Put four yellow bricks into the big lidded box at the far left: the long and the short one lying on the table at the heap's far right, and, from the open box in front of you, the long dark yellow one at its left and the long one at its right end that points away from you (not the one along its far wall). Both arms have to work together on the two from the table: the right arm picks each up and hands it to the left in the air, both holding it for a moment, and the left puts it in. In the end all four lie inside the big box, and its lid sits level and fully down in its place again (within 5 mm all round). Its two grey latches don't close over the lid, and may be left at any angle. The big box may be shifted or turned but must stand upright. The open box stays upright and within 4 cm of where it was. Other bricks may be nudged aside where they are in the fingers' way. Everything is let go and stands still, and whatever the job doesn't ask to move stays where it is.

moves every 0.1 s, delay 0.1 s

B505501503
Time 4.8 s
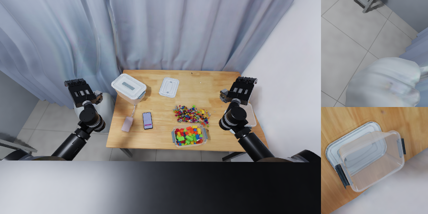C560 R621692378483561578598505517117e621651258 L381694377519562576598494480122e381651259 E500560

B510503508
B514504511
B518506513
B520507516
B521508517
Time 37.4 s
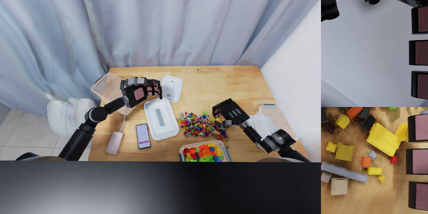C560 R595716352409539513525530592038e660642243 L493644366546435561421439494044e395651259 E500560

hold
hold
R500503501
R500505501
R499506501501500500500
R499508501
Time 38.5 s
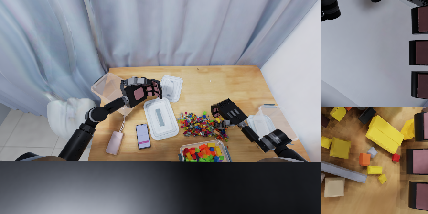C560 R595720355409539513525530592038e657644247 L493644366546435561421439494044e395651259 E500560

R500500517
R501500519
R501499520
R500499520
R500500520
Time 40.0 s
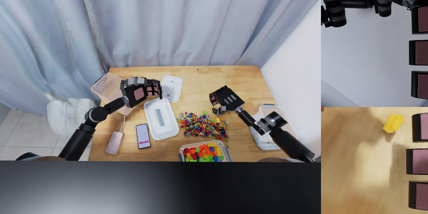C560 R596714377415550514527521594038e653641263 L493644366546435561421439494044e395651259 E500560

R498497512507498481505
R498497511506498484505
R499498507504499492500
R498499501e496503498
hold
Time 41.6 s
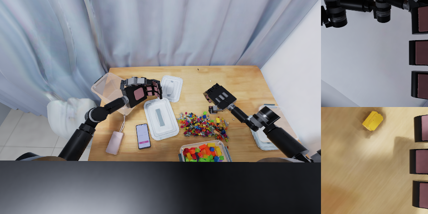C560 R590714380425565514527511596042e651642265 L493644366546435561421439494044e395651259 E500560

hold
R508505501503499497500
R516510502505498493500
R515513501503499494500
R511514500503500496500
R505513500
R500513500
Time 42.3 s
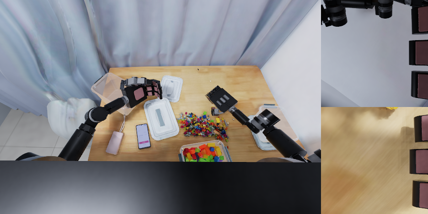C560 R596720381431571517526502596043e648643265 L493644366546435561421439494044e395651259 E500560

R499511500
R500509500
R500504501500500500488
R500501502500500500488
R500500502500500500491
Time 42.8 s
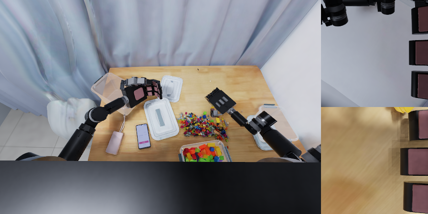C560 R596724381431571518527502596030e644644266 L493644366546435561421439494044e395651259 E500559

R500500502500500500489
R500500502500500500494
R499500501500500500493
hold
hold
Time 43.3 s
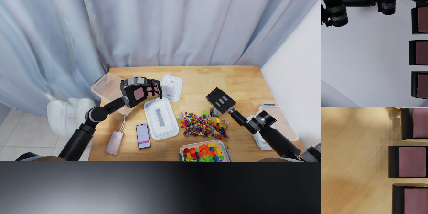C560 R596724382431570517527502596013e644643267 L493644366546435561421439494044e395651259 E500559

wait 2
R500494500 L501501499499501498500
R500488500 L502502499497502497500
R495480499500499501500 L503503499496502497500
R489474497499498502500 L503502499497502496500
R479469495499498504500 L501501499
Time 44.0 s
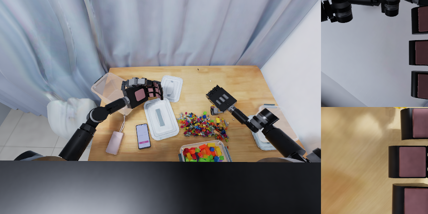C560 R594717382430570516526503597013e648642265 L494644366544436562418442498044e394651260 E500560

R471466494500498505500
R466465492500497506500
R463464491500496507500
R462463492500496507500
R461464492499496507500
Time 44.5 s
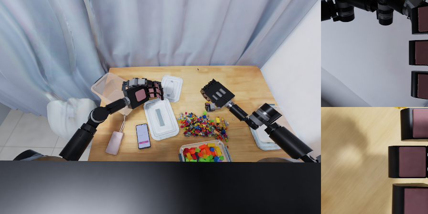C560 R576698378422561512520507598013e654640264 L494645366544435563418443499044e394651260 E500560

R461464491499496507500
R462463491500497507500
R462463492500497507500
R461463492499496507500
R461463492499496507500
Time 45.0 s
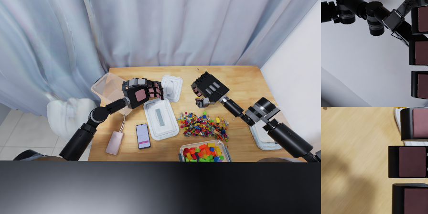C560 R555678373414550505512511599012e654639268 L494645366544435563418443499044e394651260 E500560

R461463491500497507500e488501509
R460463491500497507500
R460463491500496508500
R461463492499496508500
R461463492499497507500
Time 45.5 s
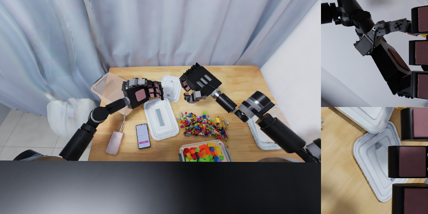C560 R533658368407537499504513599012e647639275 L494645366544435563418443499044e394651260 E500560

R460462491500497507500
R460463491500496507500
R462464491499496507500
R463465492499497507500
R470472494500497506500
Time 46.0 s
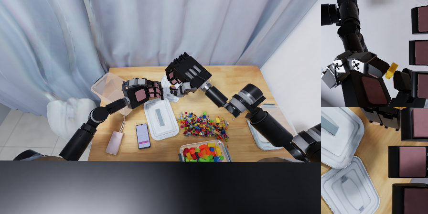C560 R512638364403524492496515599012e635638282 L494645366544435563418443499044e394651260 E500560

R477478494500498504500e486497510
R488489497
R497497500
hold
hold
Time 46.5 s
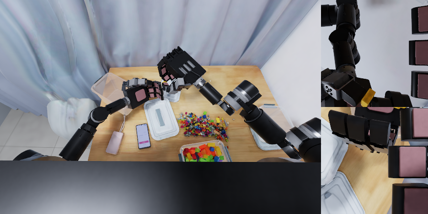C560 R504630362402520490493514599012e629638285 L494645366544435563418443499044e395651260 E500560

hold
L508494495
L515488491
L519485488
L522483486
L518486488
L514489491
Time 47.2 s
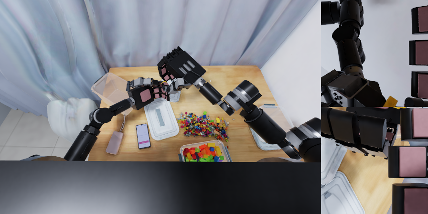C560 R504630362402520490493514599012e629638285 L503638360544436563418443499044e402651256 E500560

L510493494
L507495495
L503498498
hold
hold
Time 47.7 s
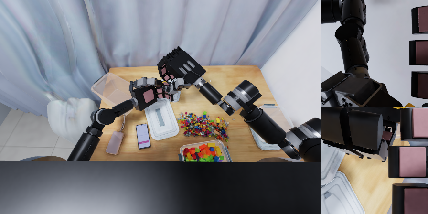C560 R504630362402520490493514599012e629638285 L506635358544435563418443499044e406651254 E500560

hold
L500500501
L499500502
L499500501500500501491
L500500501500500501491
L500499501500500500493
L500499500500500500491
hold
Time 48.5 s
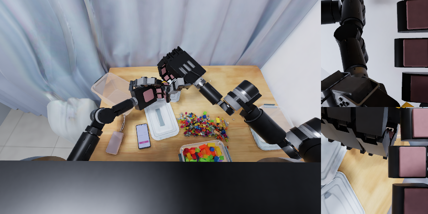C560 R504630362402520490493514599012e629638285 L506635358544436563418443499025e406650254 E500560

hold
hold
L500500500500500500495
L500500500500500500495
hold
hold
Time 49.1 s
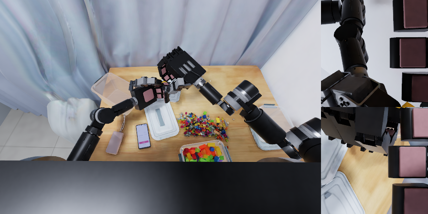C560 R504630362402520490493514599012e629638285 L506635358544436563418443499018e406650254 E500560

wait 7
R500500500500500500507
R500500500500500500507
hold
hold
hold
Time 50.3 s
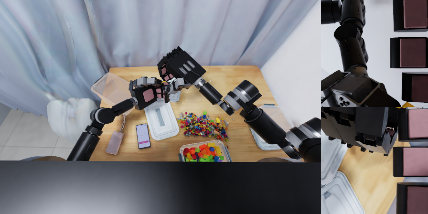C560 R504630362402520490493514599019e629638285 L506635358544436563418443499018e406650254 E500560

R500500500500500500510
R500500500500500500510
hold
hold
hold
hold
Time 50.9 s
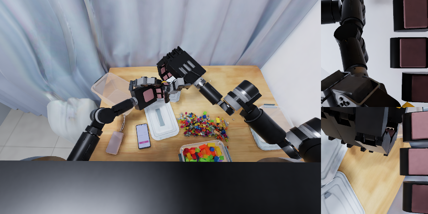C560 R504630362402520490493514599028e629638285 L506635358544436563418443499018e406650254 E500560

hold
R500500500500500500507
R500500500500500500507
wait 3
R501497499
R502494498
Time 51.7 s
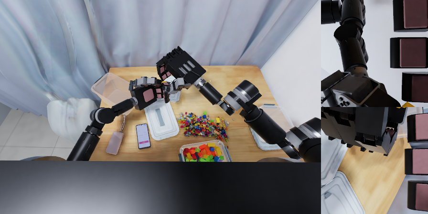C560 R504630362402520490493514599035e630637286 L506635358544436563418443499018e406650254 E500560

R503484497 L500501500
R505475496 L499501500
R515475497 L494504503
R523478497 L490507507
R538487498 L482512510501500503500
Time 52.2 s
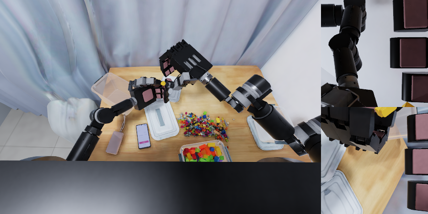C560 R509620360402520490493515599035e636633288 L505636359544436563418443499018e404650256 E500560

R550494499 L476516513502501505500
R551511500500501498500 L470518514506504514500
R548525498499502496500 L465518513510506522500
R545538495498502495500 L462517514512507526500
R542547494498503494500 L461518514513507528500
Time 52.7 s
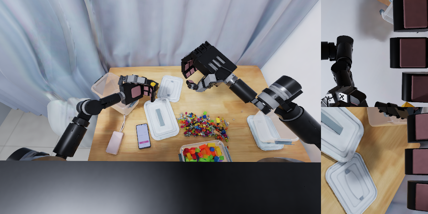C560 R533624358403523491494516599035e658628281 L489645365565444551436423497018e389649265 E500560

R541550494498503493505 L461517515514507528500
R541550494498503494505 L462518514513508528500
R541550494498503494500 L462517514513508528500
R540550493497503494500 L462517514513507528500
R541549493497503493500 L462517514513507528500
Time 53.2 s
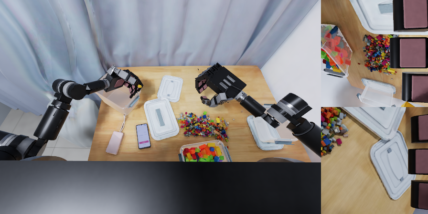C560 R556651355406534495501519598040e671629264 L468656372594479528484403480018e372640280 E500560

R541549493498503493500 L462517514513508528500
R540549493498503494500 L462518514513508528500
R540550492498503494500 L463518513513507528500
R541550493498503494506 L463517513513507528500
R540549493497503494506 L463518513513508528500
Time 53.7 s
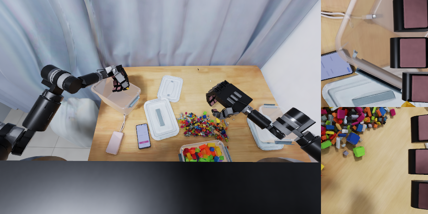C560 R578678351411545498509522597042e676629250 L447667379595528514532417455018e363633288 E500560

R540549493498502494500 L464518512513508528500
R540549493498502494500 L464518512513508528500
R533541494498503495500 L470515510511506523500
R526532494498502496500e493508488 L476513508508505518500e488490506
R513517497 L488507504504503509500e490490507
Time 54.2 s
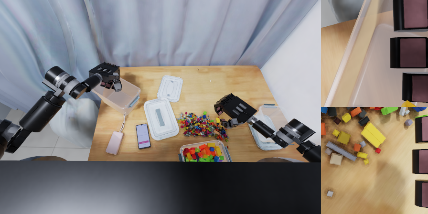C560 R598702348416554500516524596045e676631242 L429676386572568513557453433018e359630290 E500560

R502504500 L496500502
hold
hold
hold
R503512499500502494500 L499511499
R506524499501503487500 L497521498
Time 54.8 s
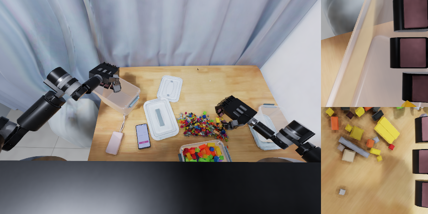C560 R601707348419559502519524595045e674633241 L426679387569571514558458431018e357629290 E500560

R503526499500502487506 L497530497
R502525499500502489506 L497535498
R501518499500501494500 L498536498
R499513499 L500536499
R499508500 L500536499
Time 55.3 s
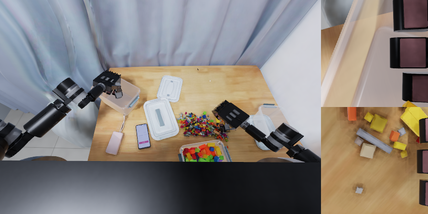C560 R603719347430571504525520595051e669637241 L425697386569571514558458431018e360634285 E500560

R499505500 L500535499
R497503500 L500531499e516513488
R494501500 L500528499e516513488
R493500503 L501523498
R494500506 L500516499
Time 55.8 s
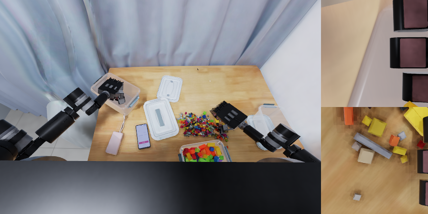C560 R601720348430571504526520595051e667638242 L425712386569571514558458431018e366639281 E500559

R495500511 L500512499
R496500515 L500510499
R497500518 L500505500
R498500519501501500500
R499500520501502500500 L500500500500500500525e504503496
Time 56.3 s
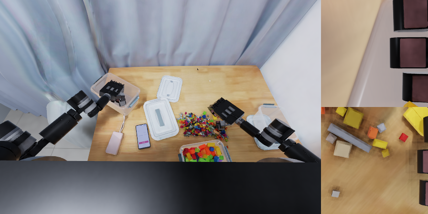C560 R599720355430571504526520595051e665639248 L425717386569571514558457431018e369640280 E500559

R499500520500502500500 L500500500500500500525e504503496
R498499521500502500500 L501501499500500500505
R498499521500502500500
R499500520500502500500
R499500521
